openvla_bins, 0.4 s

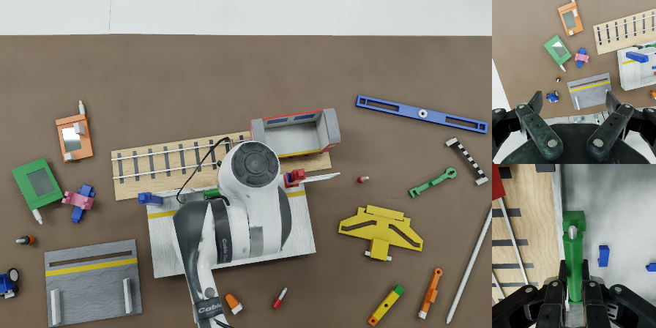R -40 61 819, -15 17 97, 13 98 -15, 17. L -450 12 444, 0 19 98, 99 10 -2, 87. Camera 873, 1 -15 -99

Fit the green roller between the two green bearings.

126 129 130 128 128 128 0 128 128 128 128 128 128 254
